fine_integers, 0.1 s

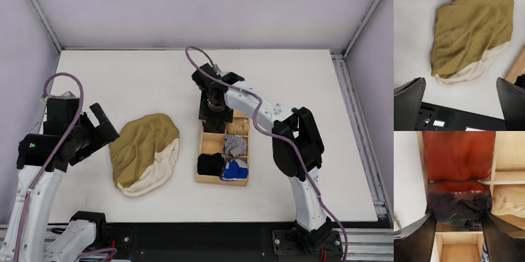R 378 -40 71, 40 -2 -92, -9 -100 -1, 51. L 214 278 220, 64 3 -77, 43 -84 32, 86. Camera -171 13 947, 50 1 -87, 2 -100 0
37795,-3990,7054,30680,-1443,6361,5122,21397,27816,22042,26960,8044,9839,8606

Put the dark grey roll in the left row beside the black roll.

36942,-4507,12534,31054,-1708,7931,1042,21399,27812,22056,26959,8043,9840,8720
